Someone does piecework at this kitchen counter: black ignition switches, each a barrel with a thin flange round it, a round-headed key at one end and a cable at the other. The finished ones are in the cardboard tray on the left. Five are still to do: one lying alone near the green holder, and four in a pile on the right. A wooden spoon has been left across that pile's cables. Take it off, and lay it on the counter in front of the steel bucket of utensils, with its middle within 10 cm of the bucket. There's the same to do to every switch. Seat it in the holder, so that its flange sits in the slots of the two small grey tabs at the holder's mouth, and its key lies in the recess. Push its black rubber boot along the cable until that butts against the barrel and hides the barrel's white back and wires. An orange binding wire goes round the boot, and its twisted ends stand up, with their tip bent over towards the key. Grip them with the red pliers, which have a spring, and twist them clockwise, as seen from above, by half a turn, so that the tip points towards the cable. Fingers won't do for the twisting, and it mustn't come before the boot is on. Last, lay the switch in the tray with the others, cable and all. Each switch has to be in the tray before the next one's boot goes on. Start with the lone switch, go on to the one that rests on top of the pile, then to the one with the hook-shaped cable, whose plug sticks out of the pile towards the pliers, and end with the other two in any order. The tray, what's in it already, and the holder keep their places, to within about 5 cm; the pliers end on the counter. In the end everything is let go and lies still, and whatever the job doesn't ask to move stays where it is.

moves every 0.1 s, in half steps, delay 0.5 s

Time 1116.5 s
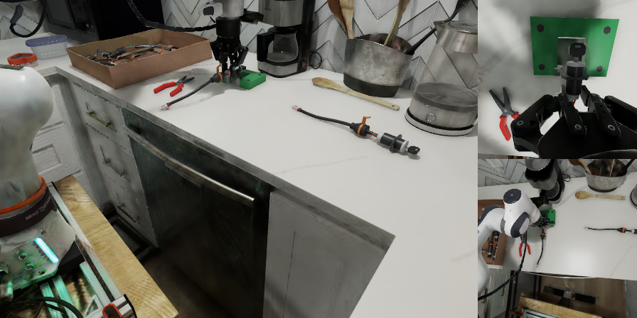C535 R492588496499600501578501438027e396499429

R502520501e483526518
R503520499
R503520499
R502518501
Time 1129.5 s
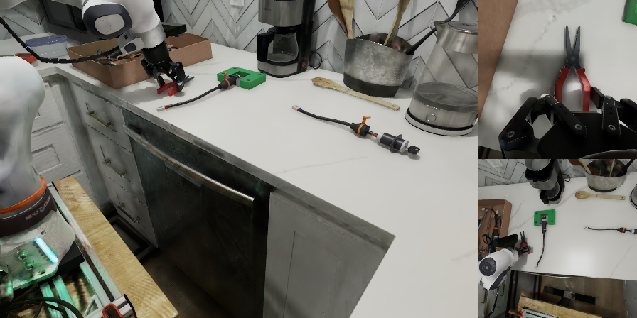C535 R445597493517594531589499455062e339506409

R496506500
R496480500
R496454500
R500416500496494502500
R510378506497490501500
R523382513496476502500
R532402516494466503500e564434501
R540432518490454506500
R546450519489450507500
R551454524489448507500
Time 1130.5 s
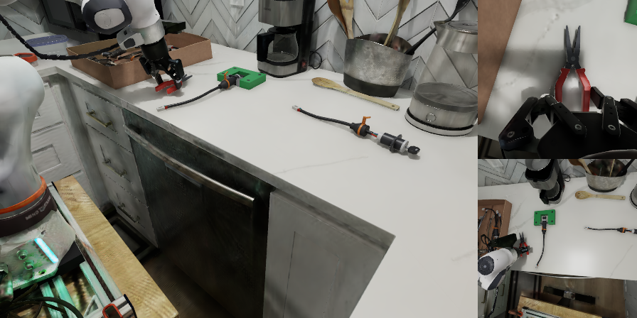C535 R444591492514595529591499459062e340504408

R549456528490446506500
R545458530489444503500
R542460531490444501500
R543460529488444500500
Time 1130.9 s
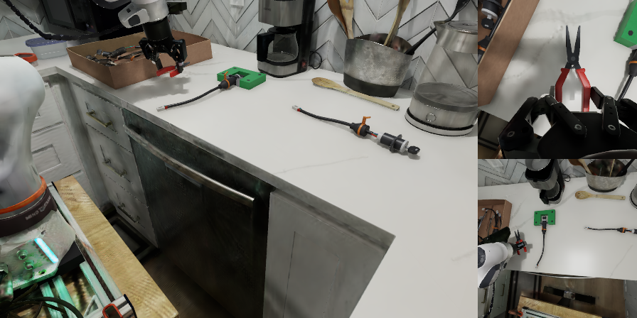C535 R448581493508597524597498477062e346499409

R543460526488444500500
R545460526488446498500
R545458526488446498500
R544458525487446495500
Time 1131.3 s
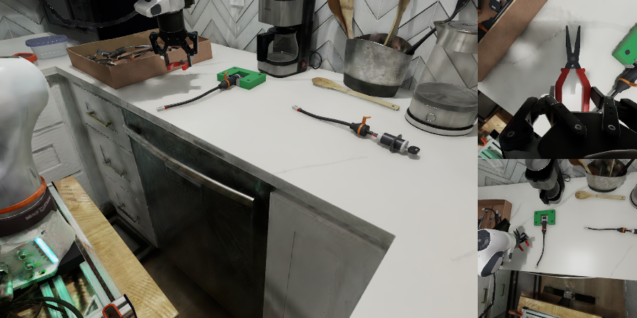C535 R454578494500598518600499503062e358494414

R545460523488444493500
R545460523488444493500
R544462520487446490500
R545464518487446490500
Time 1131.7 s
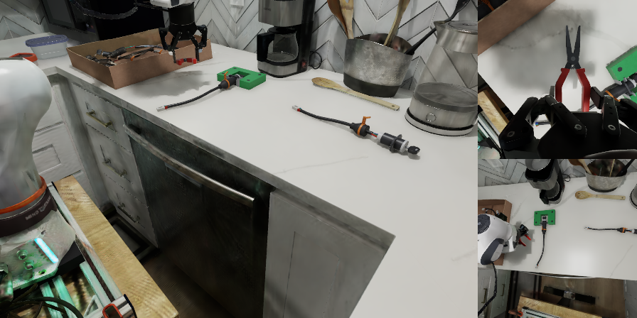C535 R460575497497599510594500533062e368493418

R545464518488446489500e551494508
R545466518490446490500e548494504
R545468518492444491500
R546470519493444492500
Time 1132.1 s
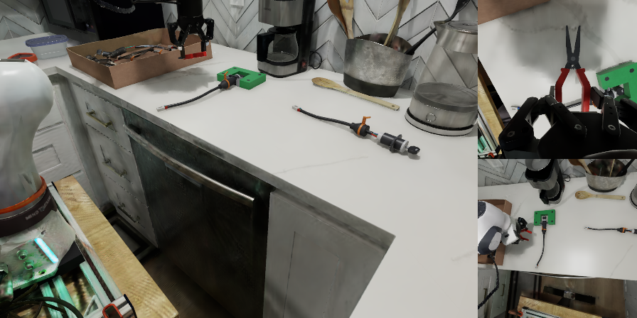C535 R465572499498600503583500555062e374493421

R547472518494444490500
R549476519496444491500
R548480520498444492500
R550484521499444493500
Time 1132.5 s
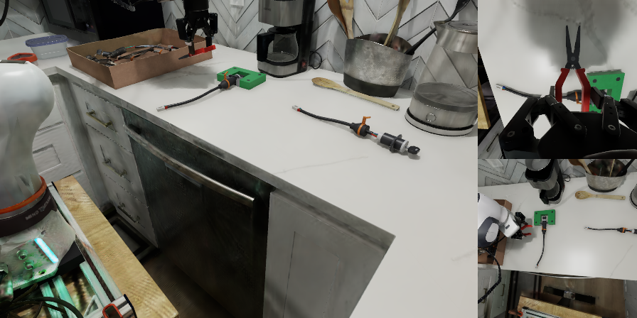C535 R471569501503600498565500576062e380494423

R552486522500442491500
R553486521500442491500
R550486521500442491500e540486490
R548486520501442494500e543486490
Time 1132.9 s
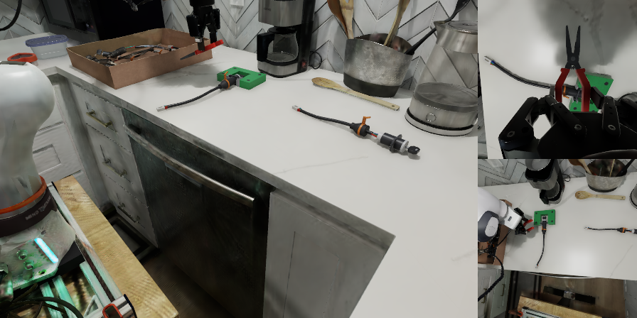C535 R477567503506600496542501591062e384494424

R548486520501442494500
R548484520503442495500
R550486521502444492500
R548488520502444492500
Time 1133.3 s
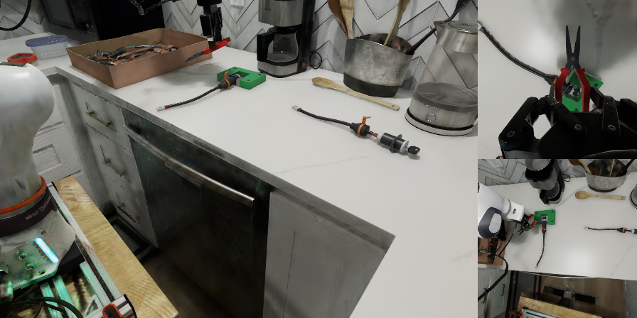C535 R483567505509600498515501599062e389494424

R548488520502444492500
R549490519502442492500
R551490520502442492500
R551490520502442492500
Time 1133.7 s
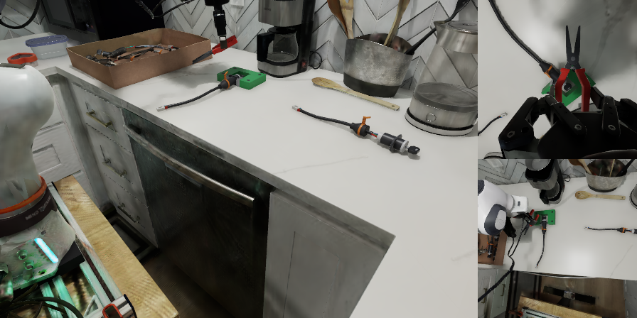C535 R489567508510599502486500599062e394493424

R551490520502442492500
R548492520502446492500
R542492519504452493500
R538494519503460495500e538502494
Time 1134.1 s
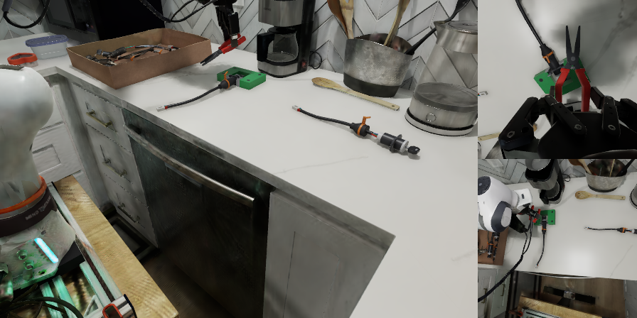C535 R495567510511599506459499591062e399493424

R527500517503470495500e531502494
R523506516503478495500
R520510509501482494500
R518512508501484494500
